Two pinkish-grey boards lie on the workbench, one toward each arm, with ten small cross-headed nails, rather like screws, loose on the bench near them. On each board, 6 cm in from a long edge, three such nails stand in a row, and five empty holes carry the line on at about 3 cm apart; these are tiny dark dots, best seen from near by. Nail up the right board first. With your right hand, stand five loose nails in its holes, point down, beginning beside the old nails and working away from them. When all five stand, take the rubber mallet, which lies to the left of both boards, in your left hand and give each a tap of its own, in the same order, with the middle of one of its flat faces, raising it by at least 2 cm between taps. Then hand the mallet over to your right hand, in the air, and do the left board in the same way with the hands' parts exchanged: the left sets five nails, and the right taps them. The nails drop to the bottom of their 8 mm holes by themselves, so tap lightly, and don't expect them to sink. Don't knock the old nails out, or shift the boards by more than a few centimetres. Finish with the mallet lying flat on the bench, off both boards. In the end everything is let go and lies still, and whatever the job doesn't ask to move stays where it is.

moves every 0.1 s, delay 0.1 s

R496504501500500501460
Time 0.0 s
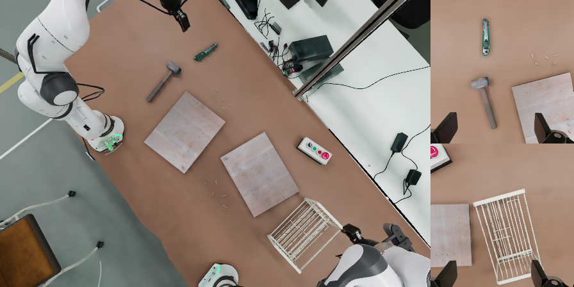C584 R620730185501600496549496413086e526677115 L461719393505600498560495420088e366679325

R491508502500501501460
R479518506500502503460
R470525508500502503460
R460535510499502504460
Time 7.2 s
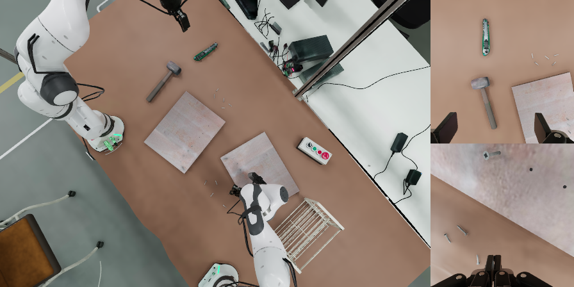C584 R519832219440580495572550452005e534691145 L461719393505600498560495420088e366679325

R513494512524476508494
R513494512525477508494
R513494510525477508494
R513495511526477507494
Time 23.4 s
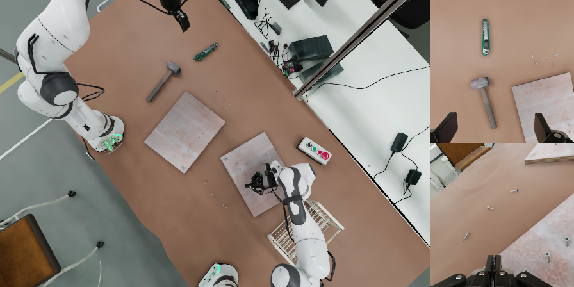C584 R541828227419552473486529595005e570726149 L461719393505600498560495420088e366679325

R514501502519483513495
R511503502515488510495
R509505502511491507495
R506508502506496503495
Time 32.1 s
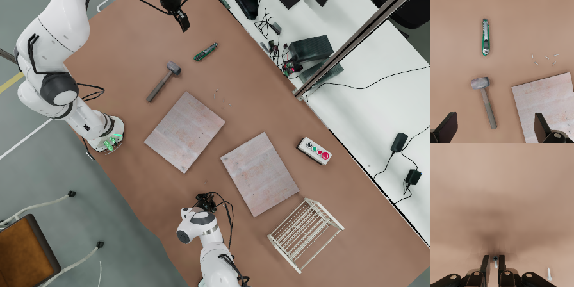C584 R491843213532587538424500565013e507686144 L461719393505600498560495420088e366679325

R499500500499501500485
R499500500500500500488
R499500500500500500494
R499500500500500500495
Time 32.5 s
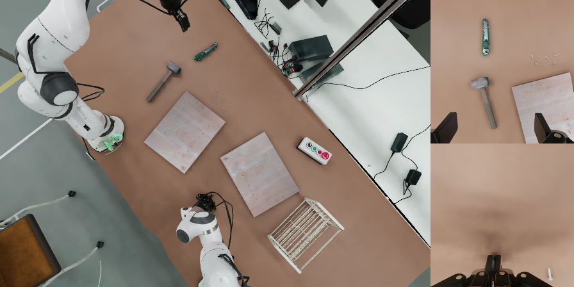C584 R491843213533587538425500566005e507686145 L461719393505600498560495420088e366679325

R499500500500500500494
hold
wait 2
R500495500
R501489500
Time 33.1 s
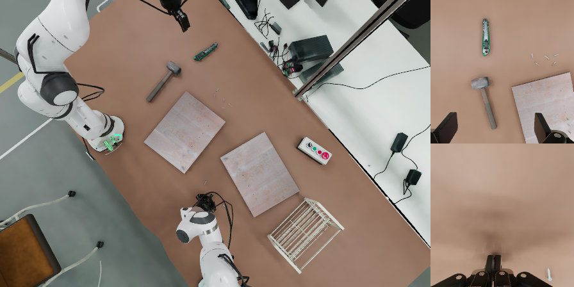C584 R491842213533587538425500566005e508685142 L461719393505600498560495420088e366679325

R507481501498501504494
R513477501496502509494
R526481503493504516494
R530488502491504519494
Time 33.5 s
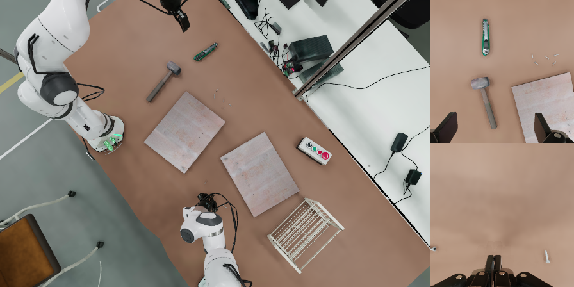C584 R496835214523592532428494569005e510682138 L461719393505600498560495420088e366679325

R521493502493502513494
R522493502492504515495
R525491503489506521494
R543489505485508529494e543500484
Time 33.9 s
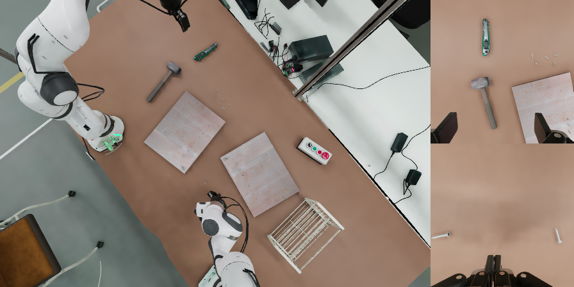C584 R502833215507597521433489573005e518681135 L461719393505600498560495420088e366679325

R557488507482510535494e565506486
R557488507479511541494e582516490
R554484510478511547494e594527493
R550479513479511549494e598538496
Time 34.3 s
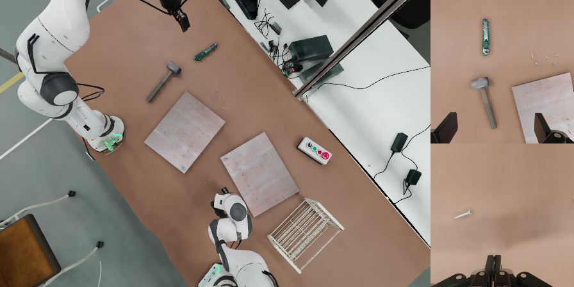C584 R520834215483599500446490584005e535687134 L461719393505600498560495420088e366679325

R546477516481509545494e590548502
R542485513481507533494e570555513
R536494510480504523495
R530498509482502517494
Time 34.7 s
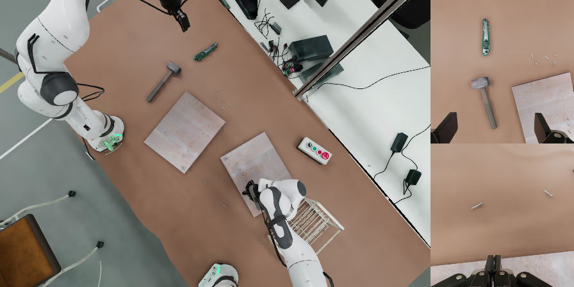C584 R539828219432570479464493593005e565708137 L461719393505600498560495420088e366679325

R532498507484502516494
R526504504489502512494
R518508504492501508495
R507508503496500503494
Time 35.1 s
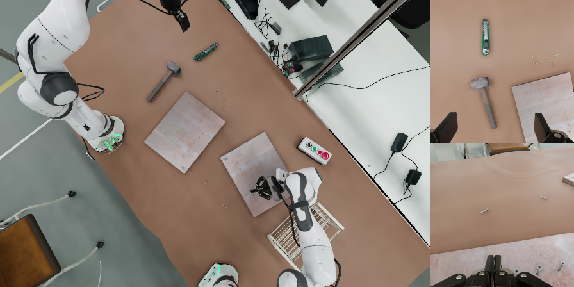C584 R547830221421555472468501595005e573724144 L461719393505600498560495420088e366679325

R504507503
R503505500
R503502499
R503500500
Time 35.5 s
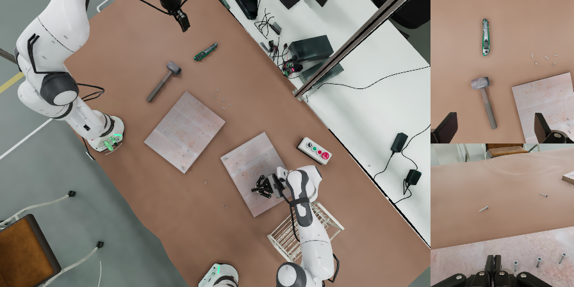C584 R548832221421553471467502594005e573728146 L461719393505600498560495420088e366679325

R502499500
R502499500
hold
hold
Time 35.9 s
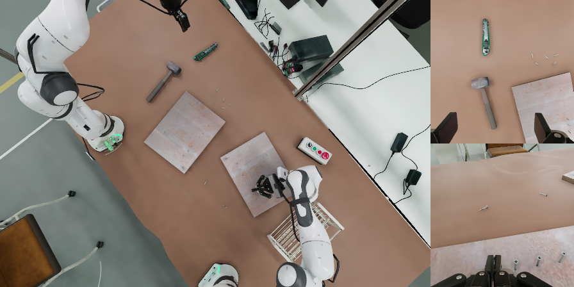C584 R548832221421554471467502594005e573728146 L461719393505600498560495420088e366679325

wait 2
R501502500
R501503500
R501506500
R500508500
R500508501
R500506501
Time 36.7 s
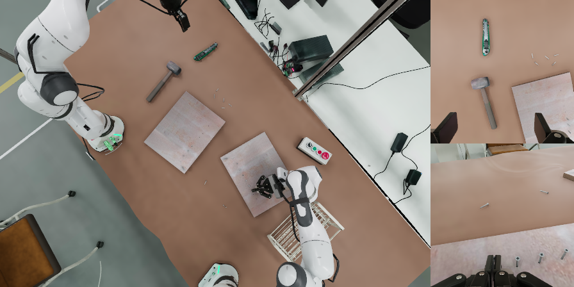C584 R548835221421554471467502594005e574729146 L461719393505600498560495420088e366679325

R500505501
R499505501
R499504501
R499502501
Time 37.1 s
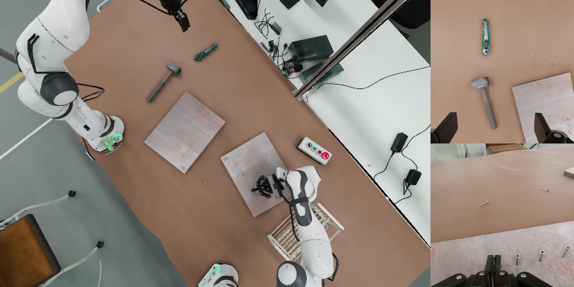C584 R548836221421554471467502594005e574730147 L461719393505600498560495420088e366679325

hold
hold
R500500500499500500514
R500500500500500500510
